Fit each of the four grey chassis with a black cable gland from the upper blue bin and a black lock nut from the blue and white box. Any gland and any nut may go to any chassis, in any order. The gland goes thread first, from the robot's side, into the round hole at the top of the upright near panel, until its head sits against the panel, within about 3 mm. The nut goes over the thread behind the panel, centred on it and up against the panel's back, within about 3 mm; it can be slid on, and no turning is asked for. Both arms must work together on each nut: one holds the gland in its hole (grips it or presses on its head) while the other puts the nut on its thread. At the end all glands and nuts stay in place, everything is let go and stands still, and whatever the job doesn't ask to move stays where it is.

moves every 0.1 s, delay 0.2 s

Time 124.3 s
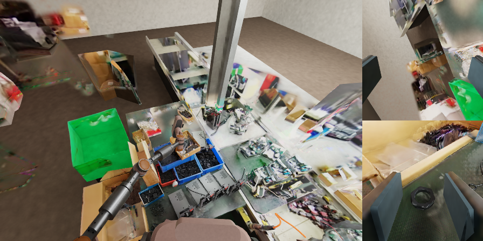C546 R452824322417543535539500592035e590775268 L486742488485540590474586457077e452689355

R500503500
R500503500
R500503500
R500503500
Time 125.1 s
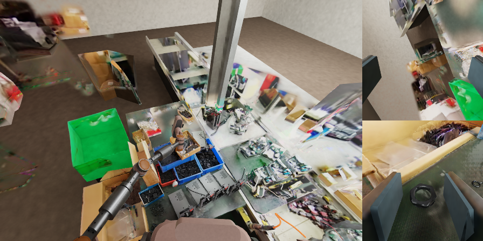C546 R451826322416542535539500592035e590775269 L486742488485540590474586457077e452689355

R500500500500500500500
R500500500500500500500
hold
hold
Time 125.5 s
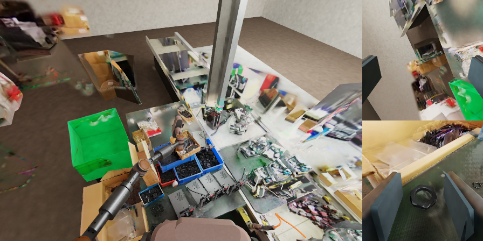C546 R451826322416542535538500592035e589775268 L486742488485540590474586457077e452689355

R500501500500500500480
R500502500500500500480
R500501500500500500493
R500501500500500500494
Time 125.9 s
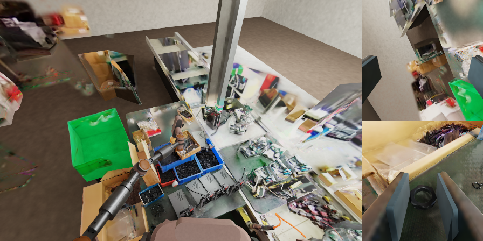C546 R451825322416542535539500592023e589775268 L486742488485540590474586457077e452689355

R500501500500500500494
R500501500500500500494
R501495500500500500504
R501490500
R500476500
R500464501
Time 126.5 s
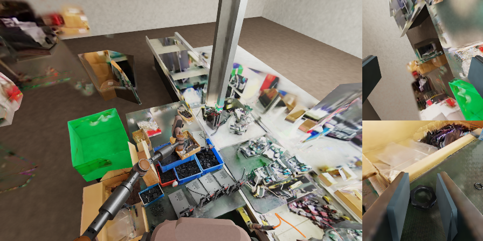C546 R450824321416542535538500592022e589775267 L486742488485540590474586457077e452689355

R501454502
R502450502e491497472
R507446505499501499500e492497477
R512442507498501498500
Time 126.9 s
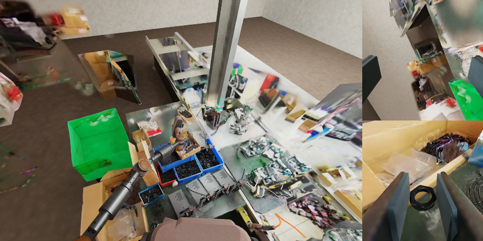C546 R451811321416543534538500593022e588775260 L486742488485540590474586457077e452689355

R521440512499501497500
R528440515498501496500
R540454519496502493500e504502521
R550467521493504491500e510503531
